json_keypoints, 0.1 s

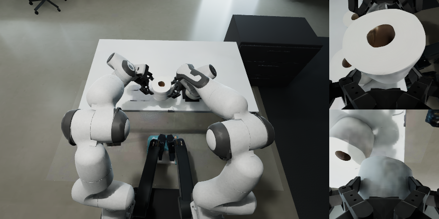R 624 -18 186, 18 64 -75, -98 13 -13, 84. L 633 84 193, 5 -66 -75, -98 9 -15, 85. Camera -109 13 1096, 54 0 -84, 3 -100 2
{"right": {"points": [601.9, -93.8, 276.0, 674.9, -24.3, 192.6, 572.5, -10.8, 179.2]}, "left": {"points": [626.6, 163.2, 283.2, 581.4, 89.0, 185.2, 684.8, 79.6, 200.7]}}

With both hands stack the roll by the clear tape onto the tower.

{"right": {"points": [608.3, -123.7, 294.4, 676.6, -53.2, 208.0, 573.7, -43.4, 197.1]}, "left": {"points": [629.9, 101.0, 293.8, 580.5, 27.8, 197.1, 684.4, 18.3, 208.1]}}
